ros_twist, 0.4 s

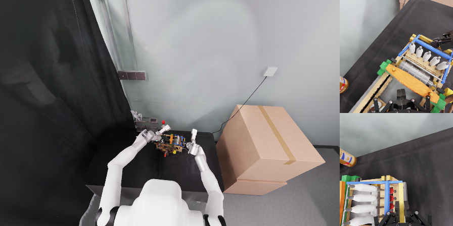R 627 -152 100, 65 22 -73, -7 -94 -35, 8. L 641 6 116, 41 -61 -69, -83 -56 0, 0. Camera -54 -29 1213, 69 3 -73, 7 -100 3

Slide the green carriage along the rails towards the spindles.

right_twist: {linear: {x: 0.000, y: 0.000, z: 0.000}, angular: {x: 0.00, y: 0.00, z: 0.00}}
right_gripper: {position: 0.000}
left_twist: {linear: {x: 0.001, y: -0.007, z: 0.001}, angular: {x: 0.00, y: 0.00, z: 0.00}}
left_gripper: {position: 0.000}
